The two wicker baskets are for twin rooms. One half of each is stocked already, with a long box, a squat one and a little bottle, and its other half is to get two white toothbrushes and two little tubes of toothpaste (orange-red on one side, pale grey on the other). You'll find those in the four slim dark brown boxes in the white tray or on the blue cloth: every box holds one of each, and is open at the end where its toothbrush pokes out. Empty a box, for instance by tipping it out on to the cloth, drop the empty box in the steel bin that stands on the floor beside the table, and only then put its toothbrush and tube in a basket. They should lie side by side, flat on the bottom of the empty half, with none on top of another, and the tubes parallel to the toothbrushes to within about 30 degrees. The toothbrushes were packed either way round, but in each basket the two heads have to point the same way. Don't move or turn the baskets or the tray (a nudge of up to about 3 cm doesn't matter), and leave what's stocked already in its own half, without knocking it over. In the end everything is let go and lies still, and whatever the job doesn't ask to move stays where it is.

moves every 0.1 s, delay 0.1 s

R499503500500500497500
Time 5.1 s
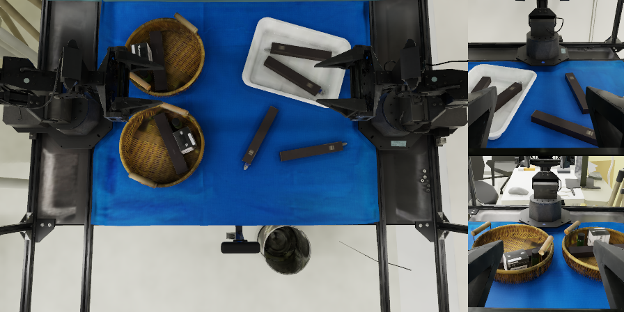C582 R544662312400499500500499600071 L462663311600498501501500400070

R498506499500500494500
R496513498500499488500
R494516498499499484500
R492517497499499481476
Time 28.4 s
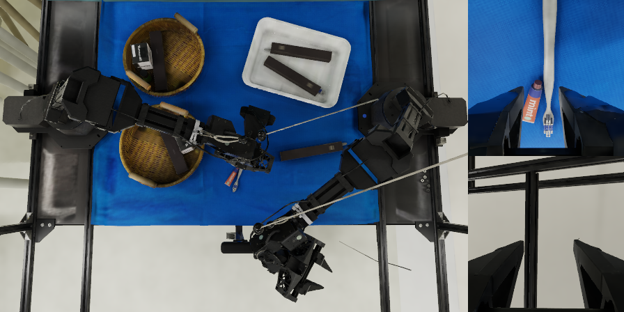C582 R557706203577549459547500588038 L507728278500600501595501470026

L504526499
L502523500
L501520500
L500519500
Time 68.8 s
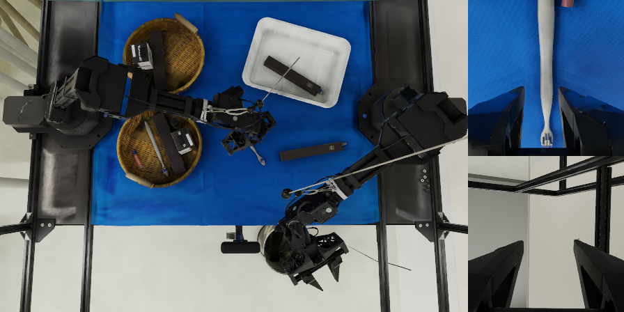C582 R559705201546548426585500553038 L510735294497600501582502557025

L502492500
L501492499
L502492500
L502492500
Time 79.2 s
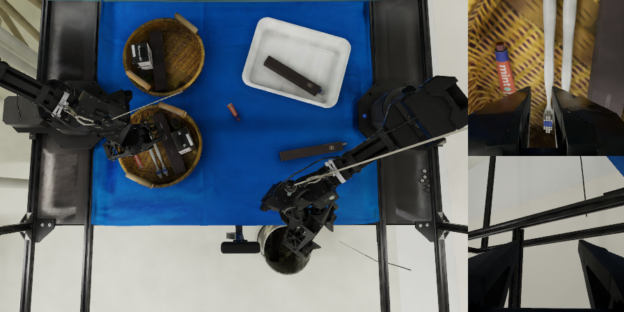C582 R558709229554574460559500581046 L437723286497600501592502540015

R499506533507488508500 L524470507499497498500
R499507535507487509500 L535479511499497498500
R500506532506489508500 L537485513499496498500
R500506532506490508500 L539490514500496499511
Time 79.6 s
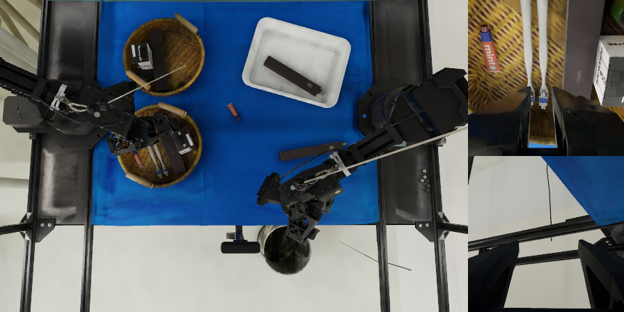C582 R557710239550582473546501589046 L444714289497600501591502541015

R500507531505490508500 L541494514500497499511
R499507532505489508500 L544496516500497498507
R499506524504493506500 L534496513500498498500
R499507524504493506500 L535496514500498498500
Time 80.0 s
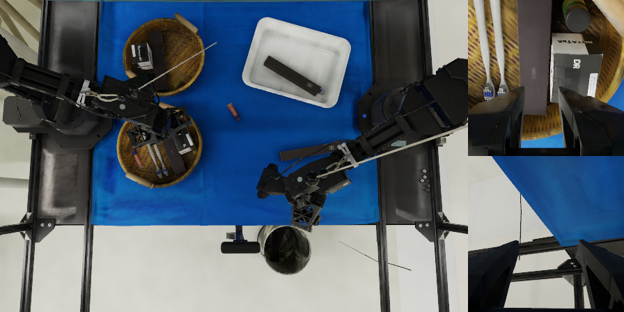C582 R556711249544588483535501594046 L456713293497600501590503544025

R499507527504491507500 L539495514500497498500
R499508531505489508500 L544494517500497498500
R499506524504492506500 L534494514500497497500
R499507523503493506500 L534494515500497497500
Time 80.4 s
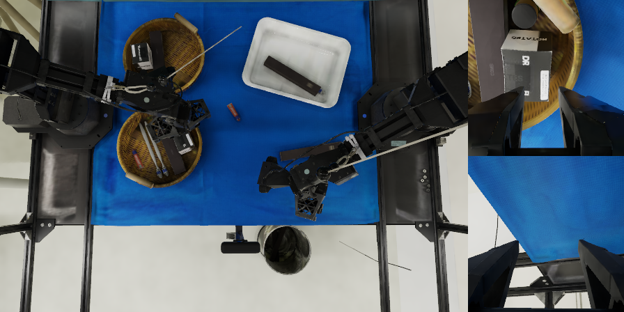C582 R556712257537592490525501597046 L467714298496600501589503546025

R499508527503491507500 L538495516500498498500
R498508531503490509500 L544494518500497498500
R499507524503493506500 L534494515500497498500
R499508524503492506500 L534494515500498497500
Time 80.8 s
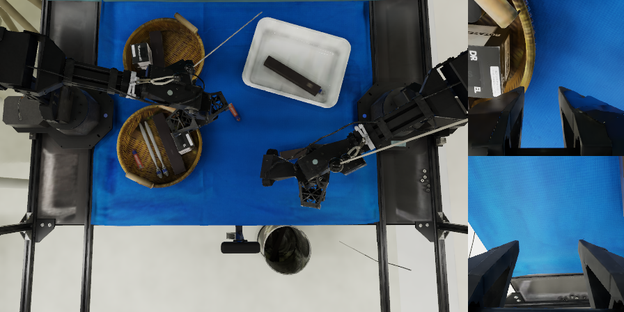C582 R555713266528596495514501599046 L479715303496600501587503549025

R499508527503490507500 L538494516500498497500
R498509531503489509500 L543494519500497497500
R499508523502493506500 L532493516500497497500
R499511525502492506500 L529501514500497497500
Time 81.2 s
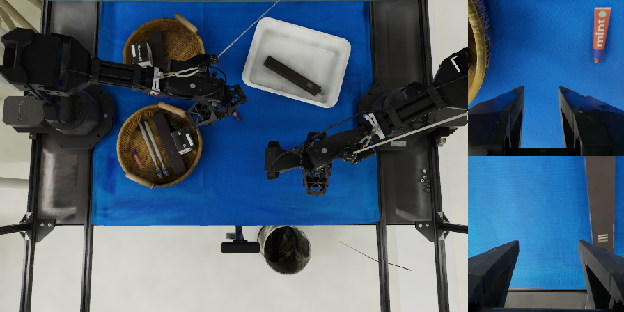C582 R555713273520598498503501600046 L489716307496600500586503551025

R499512529502489508500 L531510513500497497500
R499513530502490509500 L530512514500497497500
R499514524502492507500 L524514512500498496500
R500516517502493505500 L518513510500498496500
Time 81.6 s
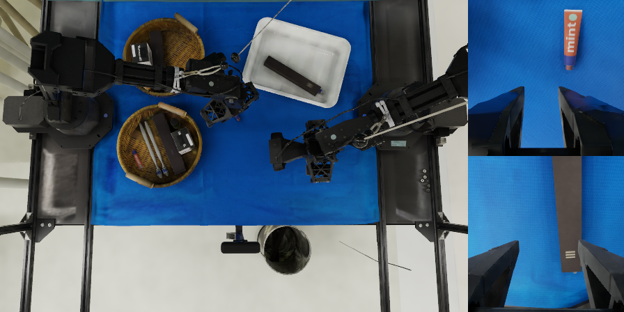C582 R554716282508600500491501600046 L497723310495600500585504553025

R500516513501494504500 L514512508500499496500
R500514511501495503500 L512508507500499496500
R501513510501496502500 L511504506500499497500
R501512509502496501500 L510502506500499497500
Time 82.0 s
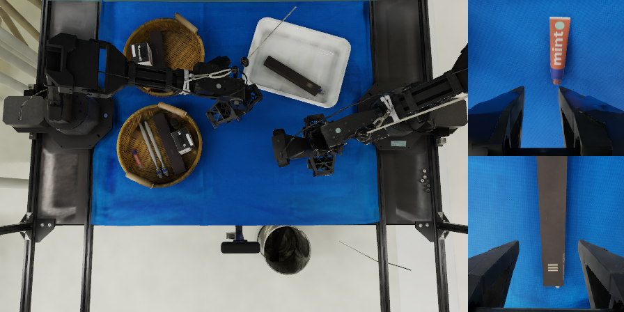C582 R553718284503600499485501599046 L500730311495600500584504554025

R500510507502497500500 L509497506500499496500
R501509506501498500500 L510495506500499496500
R501509506 L508497506500499497500
R501510505501498500500 L508498505500499497500
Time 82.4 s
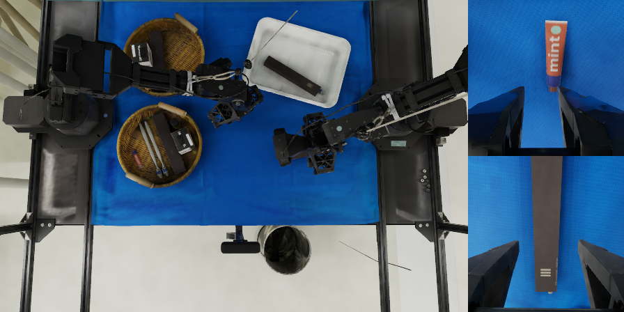C582 R553720286500600499482501598046 L500733311495600500584504554025

R501510505 L508498506500499496500
R501509505 L508497506500499496500
R502508504 L507494506500499497500
R502508504 L505492505
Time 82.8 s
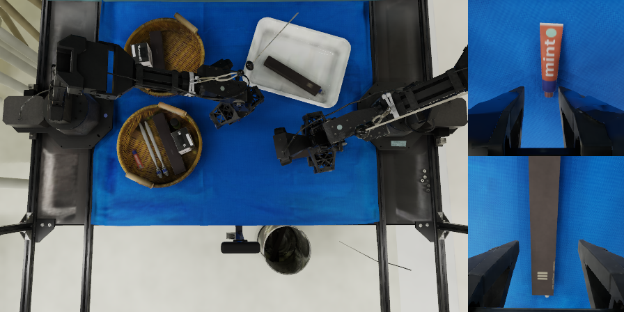C582 R553721286499600499481501598046 L501735311496600500584503554025

R501507504 L505491505
R501506503 L505491505
R501507503 L506491505
R501506502 L506490504500499497500
R502506502 L505492503
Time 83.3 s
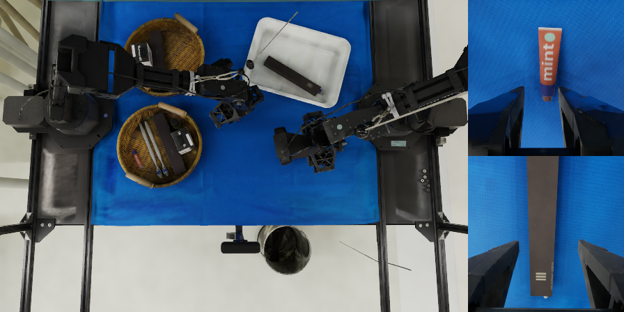C582 R553721287499600499481500598046 L501735312496600500584503555025

R502505502 L503493501
R500503501 L503494500
L502494500
L502495499
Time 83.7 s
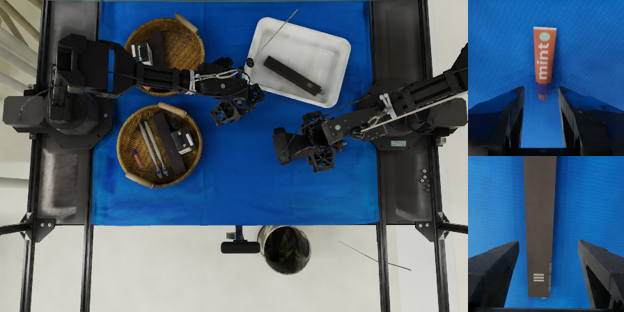C582 R554722287501600500481500598046 L502734313497600500584502555025

L501497500
hold
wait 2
R501506498 L501502499500502500500
R502512496 L501506497500504500500
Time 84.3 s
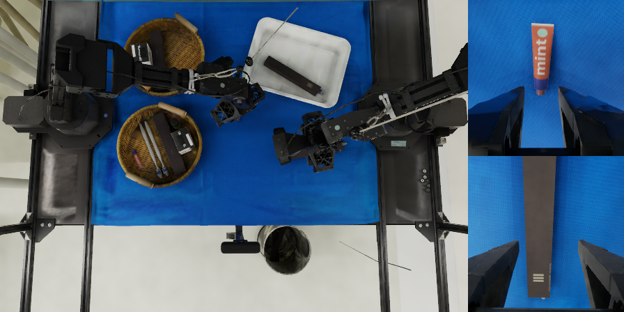C582 R553723287501600500481500598046 L502733313498600500584502555025

R504525495500501501500 L501513495500504500500
R505535493 L501521495500504501500
R504526495 L499520495500503502500
R504522497 L497522496
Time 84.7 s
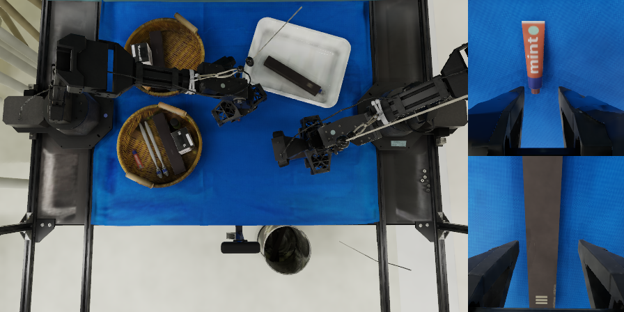C582 R554732286499600500481500598046 L504735313500600500586500551025

R504521498 L496524496
R504517498 L495522495
R503510498 L494519495500501503500
R503505498 L493516496500501503500
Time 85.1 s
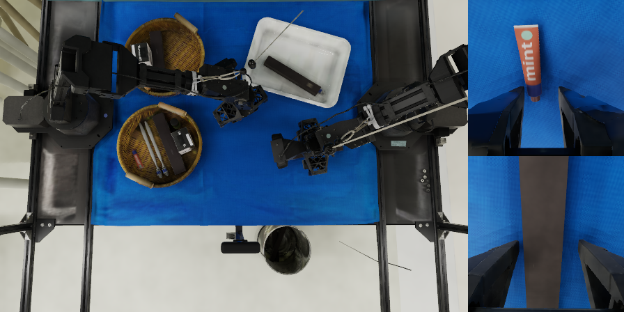C582 R554737286499600500481500598046 L505737313502600500586499551025

R504503498 L492516496500501504500
R504501498500500499460 L492515496500501504474
R503501498500500499460 L492515496500501504474
R504501498500500499468 L494511496500501503488
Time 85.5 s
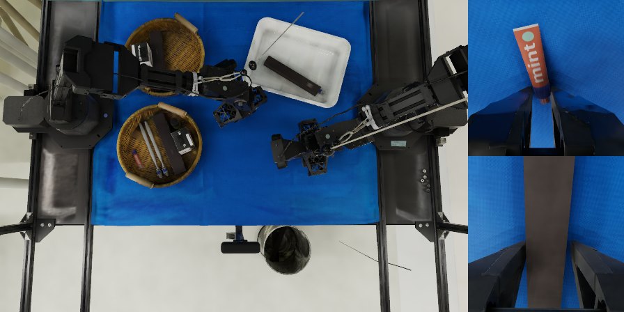C582 R554738286499600500481500598030 L505738313501600500586499551012

R503500498500500499474 L494510497500501503489
R503501499500500499474 L495509497500501503489
R503500498500500499474 L495510497
R502500498 L495509497
R502500499 L495510497
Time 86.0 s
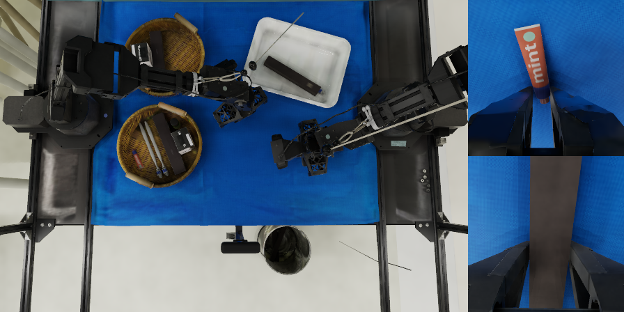C582 R554738286499600500482500598027 L505738313501600500586499551012

R501492499 L494507497
R501484500 L495504497
R499464499 L495489497
R495448499 L495474497
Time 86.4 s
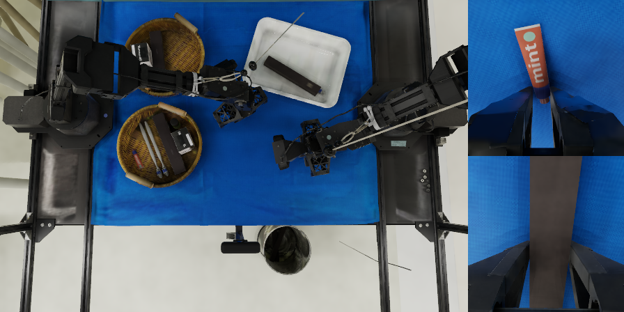C582 R556736286503600501481499598027 L504738313500600500586500551012

R492449498499500504490 L497461498
R492459499499500504490 L504447499
R492474499499500504490 L507454500500500496490
R493485499499500503490 L507468499500500496490
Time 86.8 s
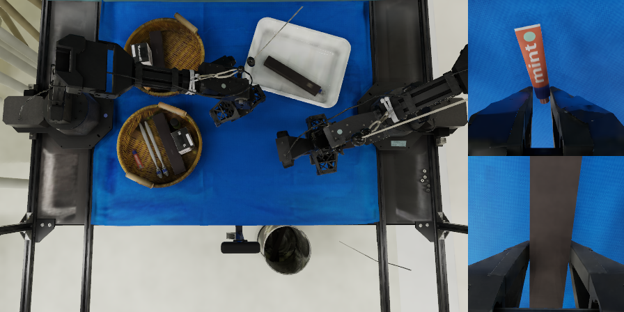C582 R557723286503600501481499598027 L501730312495600500586505550012

R492490499499501503490 L506480500500500496490
R492491499500501503490 L507484499500500496490
R492492499499501503490 L507485499500500496490
R492492499499500503490 L506486500500500496490
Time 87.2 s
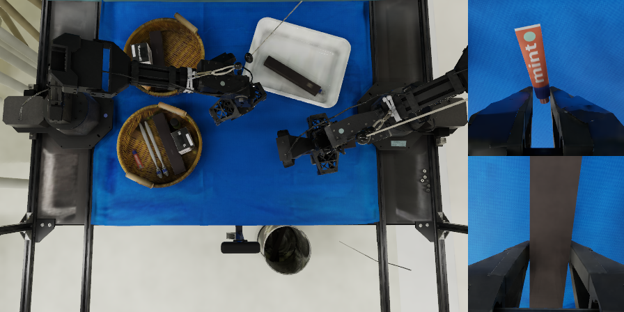C582 R556721286503600501482499598027 L501727312495600500586505550012

R494494500 L506486500500500496490
R496496500 L507485500500500496490
R498498501 L505489500
L503493500
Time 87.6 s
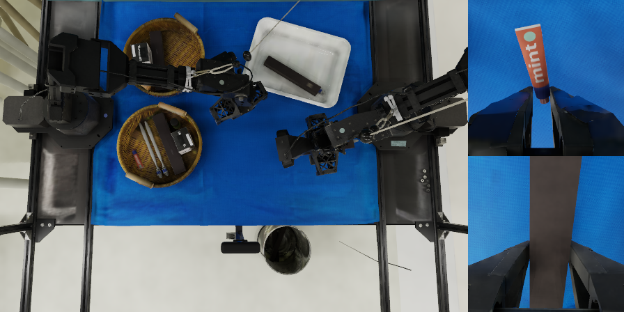C582 R555720285501600500482500598027 L503725312497600500586503550012

L501498501
hold
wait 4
R498500499500497501490 L496493498
R497499498500494501490 L491486495500501500490
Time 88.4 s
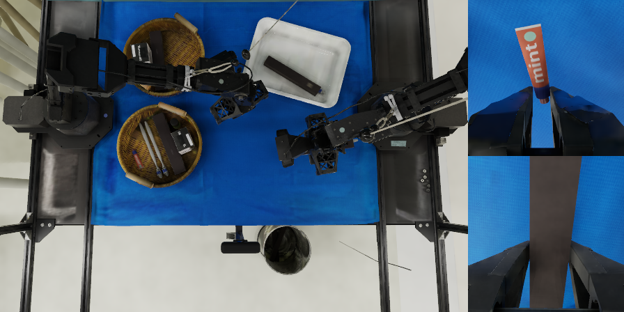C582 R555720285501600500481500598027 L503723312498600500586501550012

R494499497500490501490 L481479491500503500490
R493500495500487501490 L471480487500504502490
R493501496500487501490 L470482486500504502490
R493503496500487501490 L466490485500504502490
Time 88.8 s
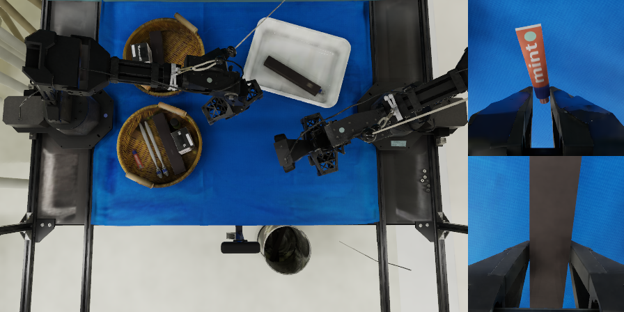C582 R552718285498600500467499594027 L497713308500600500588500547012

R493504495500486500490 L462497484500504502490
R493504494500485500490 L459501482501504502490
R496504496500491499490 L471504487500502503490
R496504495500491499490 L471506488500502503490
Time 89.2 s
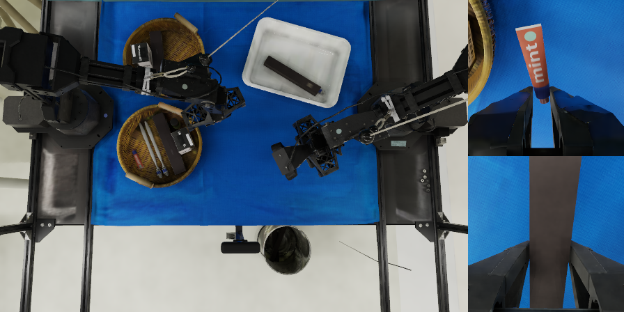C582 R550718284496600499453499588027 L487710303500600500590499543012

R495504495500489499490 L465508486500502503490
R494504494499487500490 L459508483500503502490
R496504495500490500490 L468509485500502503490
R496503495499491500490 L468509486500502503490
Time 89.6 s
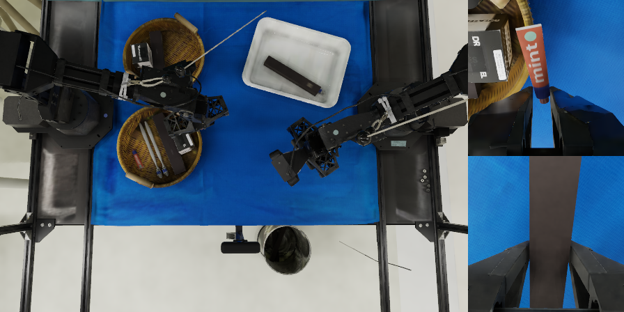C582 R547718282495600498440499580027 L476710297501600500592499538012

R495504495500488499490 L464510485501502503490
R493504494499487499490 L458510482501503503490
R496504495499491499490 L468510486501502503490
R496504496499491499490 L467510488501502504490
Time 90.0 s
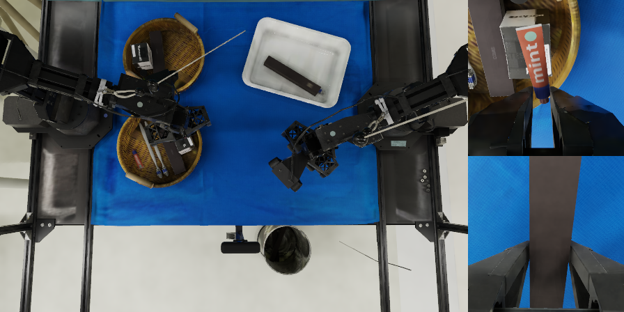C582 R546717281495600496430499571027 L466710292502600500594499535012

R495504495499489499490 L463511487501502504490
R493503495499488500490 L458511484501503504490
R495504496500491499490 L468511488501502504490
R495504496499491499490 L467512488501502504490
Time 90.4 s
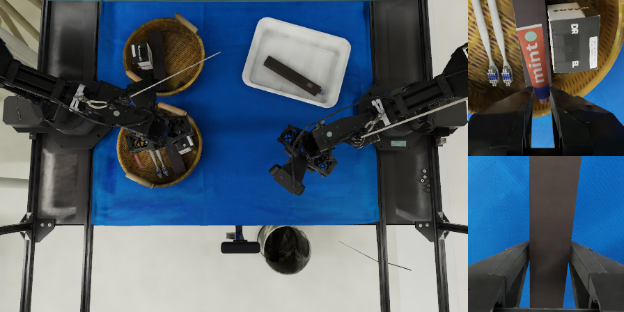C582 R544717279494600495421499561027 L456709287502600500595498532012

R495504495499489499490 L464513487501502504490
R494503495499487499490 L457512484501503504490
R495503496499491499490 L469512489501502504490
R495503496499490499490 L473522492502501504490
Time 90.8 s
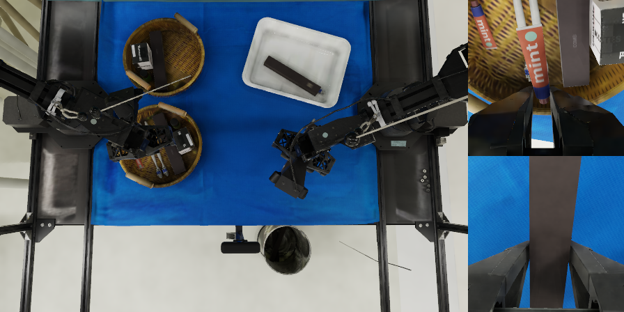C582 R541717278494600493412498548027 L445709281502600499596498528012

R493503495498485499490 L473534493502501504490
R494504495499487499490 L476532493502501504490
R494504495499489499490 L484538498502501504490
R494503494498488499490 L490545502503500505490
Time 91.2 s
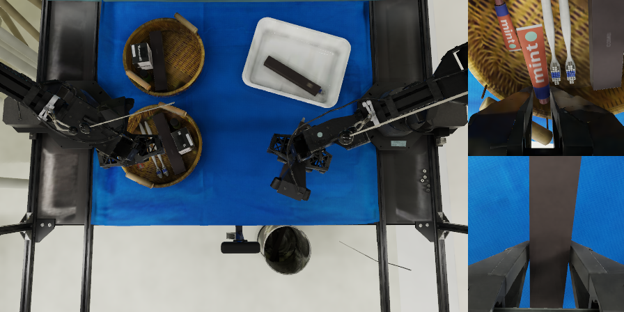C582 R539717277495599491406498533027 L439716277503600498597497526012

R494504495498487498490 L492551504503499505490
R492503494498484498490 L492549504503499505490
R491503493498481498490 L491547505503499505490
R490502492498479499490 L490535505503499505490
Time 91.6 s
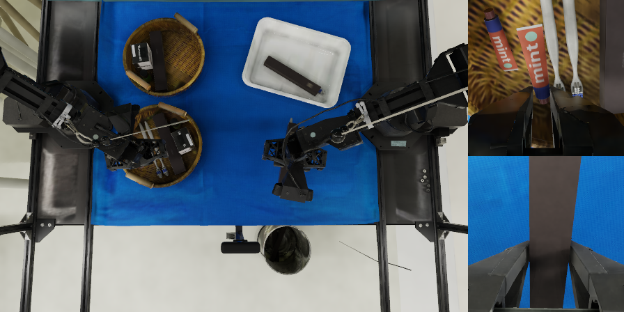C582 R536716275496599488401498513027 L439728277503600498597497526012

R490503492498479498490 L490525505503499505490
R490503492497479498490 L489518505504499506490
R489503493497480498490 L489515506504499506490
R490503493498480497490 L489514506503499505490
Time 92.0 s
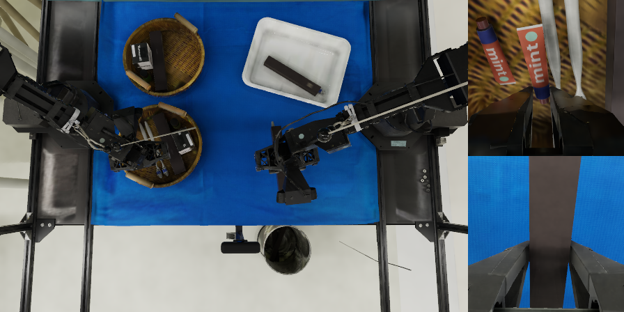C582 R531716273500599485401498485027 L439732276503600498597497526012

R490502492498479497490 L490513506503499505490
R491502492497479497490 L490513506503499505514
R490504493496480497490 L492509505502499504506
R492513498492485495490 L495500503502499503500
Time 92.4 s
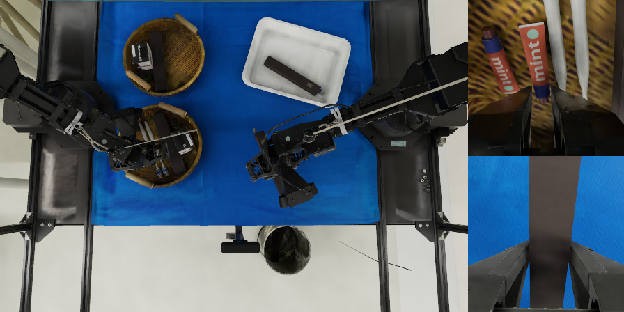C582 R527715270505598484409498458027 L438735277501600500597499526016

R493520500489490492490 L497492501
R494517505486496490490 L498477500
R495511508484500489490 L502463498
R497505507486502491490 L504463497
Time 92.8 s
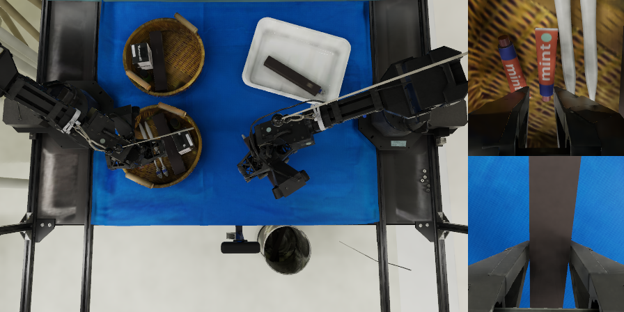C582 R524720271516595473416498446027 L435731279497600502596503527017

R496497508486502491490 L505462500
R496490508485501490490 L506459504
R497488507486500490490 L507460505
R496487510485501490490 L511467517498501498500
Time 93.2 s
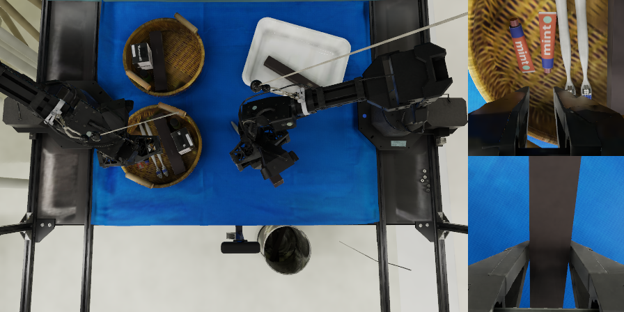C582 R521718275525587458415498447027 L435719280497600502596503527017

R496486509484500490490 L513475528
R496487509485501491490 L514480532
R495487509486501491490 L514485534499500498500
R496488508486500491490 L514488536
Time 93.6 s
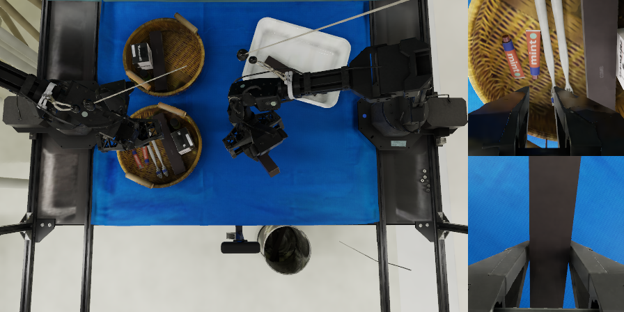C582 R519714280533577445415498447027 L438712289497600501597503525017

R496488508486500491490 L515489540499501498500
R498491506490500493490 L512490529
R498492504490500494490 L513491530500500498500
R498491504490500494490 L514490533500502497500
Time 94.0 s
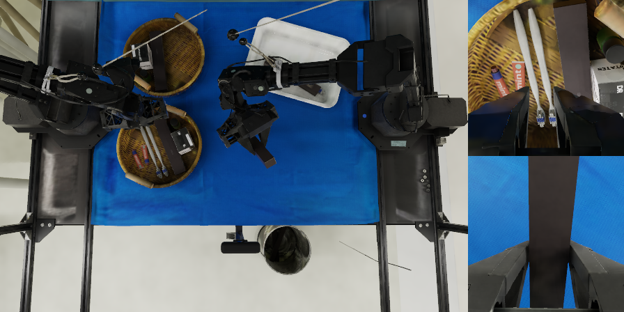C582 R517710283538566436415499448027 L440710301496600501597503523017

R498490504489500493490 L516490541
R499493504491500494490 L513492531
R500495500495500496490 L513492531500501499509
R502497497497500498490 L513492535500502499509
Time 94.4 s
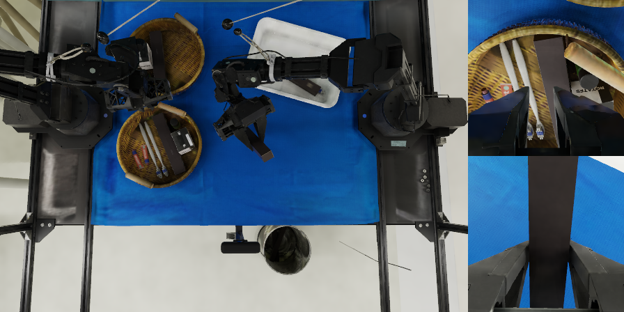C582 R515707286542558430415499448027 L443709312498600500598502522019

R503496494 L514492542500501499505
R503496494 L511493532
R507496488502500500490 L512493532
R511496481505500502490 L514492536500502498500
